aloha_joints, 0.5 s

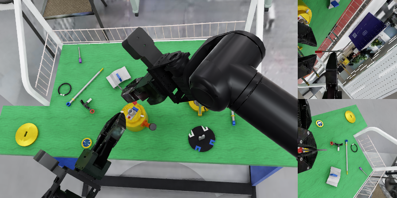R joints -59 -46 62 -108 -80 58 7, 459 3 200, 17 69 -71, 87 -44 -22, 3. L joints 0 41 -69 -117 56 -39 30, 400 17 173, 92 -38 -6, -22 -66 72, 19. Camera 160 -200 874, 38 19 -91, 10 -98 -16
[0.002, 0.722, -1.201, -2.046, 0.971, -0.677, 0.528, 0.20, -1.034, -0.802, 1.078, -1.884, -1.398, 1.004, 0.128, 0.03]

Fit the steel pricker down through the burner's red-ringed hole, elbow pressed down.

[0.002, 0.722, -1.201, -2.047, 0.971, -0.676, 0.529, 0.20, -1.038, -0.745, 1.038, -1.834, -1.552, 1.070, -0.043, 0.00]
